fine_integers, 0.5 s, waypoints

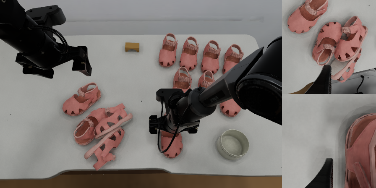R 270 -78 44, 26 0 -97, -2 -100 0, 90. L 307 184 301, 18 -24 -95, -11 -97 22, 92. Camera -8 24 712, 52 -1 -86, -3 -100 0
26966,-7836,4390,31145,-284,4049,9011,30667,18400,30052,28919,-1324,2802,9226

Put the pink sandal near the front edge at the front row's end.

27341,-8013,4198,31156,-445,4040,1855,30689,18429,30067,28925,-1373,2822,9278
